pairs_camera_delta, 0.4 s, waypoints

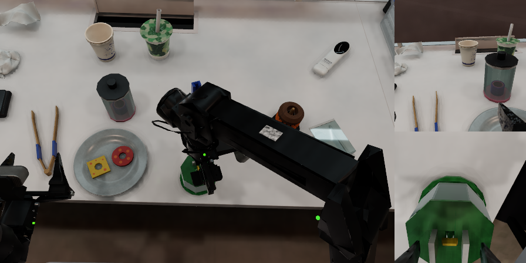R 5 77 698, -2 47 88, 24 86 -45, 51. L -321 55 615, -1 -86 51, 100 0 3, 88. Camera 737, 2 -47 -88

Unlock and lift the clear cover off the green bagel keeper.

R: position x=-1 y=+1 z=+4 rotation rx=-0.2 ry=-0.2 rz=+0.0 grip=-1 | L: position x=+0 y=+0 z=+0
